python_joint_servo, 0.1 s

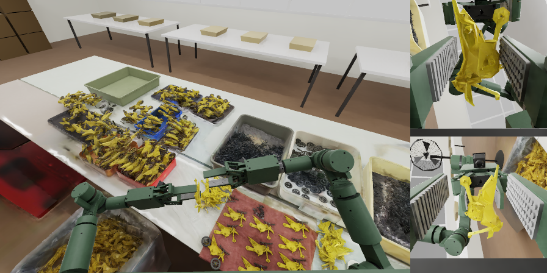R joints 125 -91 70 91 76 -80 -146, 445 -24 341, -1 96 -27, 10 -27 -96, 57. L joints -96 -118 75 -89 -76 103 8, 414 25 318, 0 -97 25, -15 25 96, 40. Torso joints 246. Base. Camera 112 1 834, 74 -2 -67, -1 -100 1
right.servo_j([2.182, -1.596, 1.223, 1.590, 1.323, -1.400, -2.547])
right.gripper.move(0.057)
left.servo_j([-1.668, -2.057, 1.302, -1.549, -1.327, 1.805, 0.141])
left.gripper.move(0.040)
torso.move(0.246)
base.move(0.000, 0.000, 0.000)

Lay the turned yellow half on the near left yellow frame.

right.servo_j([2.167, -1.623, 1.196, 1.585, 1.288, -1.368, -2.541])
right.gripper.move(0.058)
left.gripper.move(0.036)
